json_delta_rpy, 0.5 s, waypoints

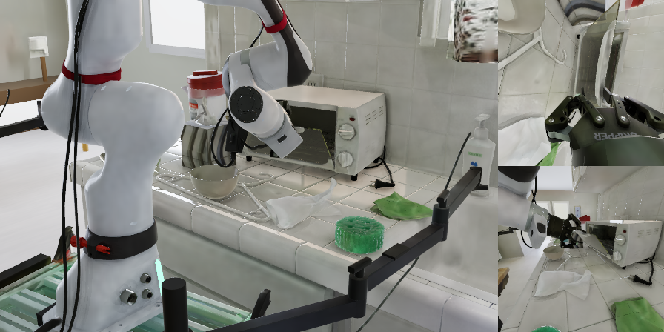R 570 -26 147, 88 19 -42, 41 11 91, 50. Camera -646 -658 529, 81 50 -32, 52 -85 -1

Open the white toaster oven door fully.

{"arm": {"position": {"x": -15.0, "y": -11.3, "z": -20.8}, "rotation": {"roll": -1.1, "pitch": 6.0, "yaw": 0.2}, "grip": 0.55}}
